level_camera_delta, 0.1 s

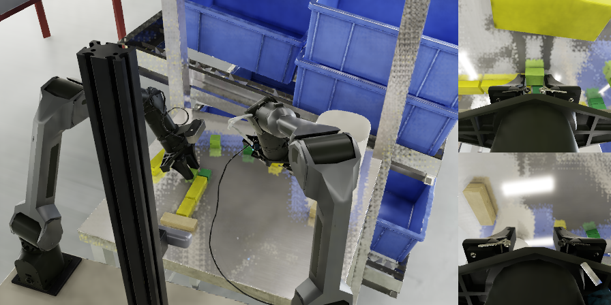R 117 781 938, 23 91 36, -85 1 53, 53. L -105 866 1023, 45 88 -14, 32 -1 95, 26. Camera 887, 0 62 78, 100 1 0

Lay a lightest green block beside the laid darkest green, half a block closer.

R500500500500500500501 L501500497498500499489
